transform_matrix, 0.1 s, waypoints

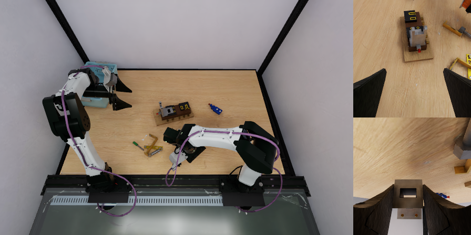R 176 -111 59, 16 -20 -97, 77 64 -1, 42. L 374 226 193, 13 -96 -24, -99 -14 2, 89. Camera -119 -3 849, 50 0 -86, 0 -100 0
right matrix: -0.620 0.768 0.158 0.176 0.741 0.640 -0.204 -0.111 -0.258 -0.009 -0.966 0.059; gripper: 0.042
left matrix: 0.054 -0.990 0.132 0.374 -0.239 -0.141 -0.961 0.226 0.970 0.020 -0.244 0.193; gripper: 0.089

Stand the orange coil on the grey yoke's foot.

right matrix: -0.620 0.768 0.162 0.177 0.741 0.640 -0.204 -0.110 -0.260 -0.007 -0.966 0.063; gripper: 0.028
left matrix: 0.044 -0.990 0.134 0.374 -0.238 -0.141 -0.961 0.225 0.970 0.010 -0.242 0.194
